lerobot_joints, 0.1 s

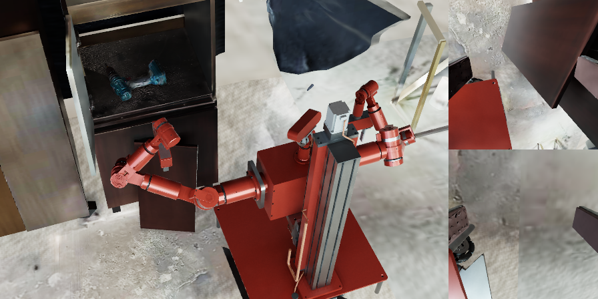R joints 141 -58 -102 -102 51 142 26, 369 -415 -338, 0 -1 -100, -1 -100 1, 94. L joints -34 33 -36 -113 -127 128 -158, 315 471 -39, 28 -4 -96, 96 -8 28, 94. Torso joints 120. Base. Head 33 13. Camera -1354 788 2032, 61 -21 -77, -32 -95 0
{"right_j1.pos": 140.8, "right_j2.pos": -57.7, "right_j3.pos": -101.7, "right_j4.pos": -101.5, "right_j5.pos": 51.1, "right_j6.pos": 141.8, "right_j7.pos": 26.1, "right_grip.pos": 100, "left_j1.pos": -34.3, "left_j2.pos": 32.5, "left_j3.pos": -36.4, "left_j4.pos": -112.6, "left_j5.pos": -127.5, "left_j6.pos": 128.4, "left_j7.pos": -158.4, "left_grip.pos": 100, "t1.pos": 120.0, "forward.pos": 0.0, "left.pos": 0.0, "turn_left.pos": 0.0, "pan.pos": 32.9, "tilt.pos": 13.4}

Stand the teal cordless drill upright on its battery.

{"right_j1.pos": 140.8, "right_j2.pos": -57.6, "right_j3.pos": -101.7, "right_j4.pos": -101.5, "right_j5.pos": 51.1, "right_j6.pos": 141.8, "right_j7.pos": 26.1, "right_grip.pos": 100, "left_j1.pos": -34.3, "left_j2.pos": 32.5, "left_j3.pos": -36.4, "left_j4.pos": -112.6, "left_j5.pos": -127.5, "left_j6.pos": 128.4, "left_j7.pos": -158.4, "left_grip.pos": 100, "t1.pos": 120.0, "forward.pos": 1.8, "left.pos": -9.9, "turn_left.pos": -0.9, "pan.pos": 32.8, "tilt.pos": 13.4}
